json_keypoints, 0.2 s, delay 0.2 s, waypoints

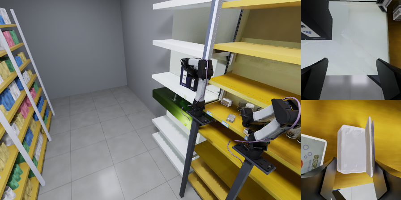R 203 -169 34, 84 -26 -48, -4 -91 42, 61. L 190 504 220, 83 -2 -55, 0 -100 4, 87. Camera -804 -465 719, 39 78 -49, 89 -45 0
{"right": {"points": [102.8, -137.5, 91.5, 204.9, -132.1, 16.8, 201.8, -205.1, 50.7]}, "left": {"points": [90.5, 506.4, 286.3, 190.5, 450.6, 221.9, 190.4, 557.5, 217.9]}}

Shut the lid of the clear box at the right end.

{"right": {"points": [106.3, -126.9, 95.0, 210.2, -129.9, 27.1, 205.7, -187.8, 52.4]}, "left": {"points": [90.5, 506.3, 286.5, 190.5, 450.5, 222.1, 190.4, 557.4, 218.2]}}
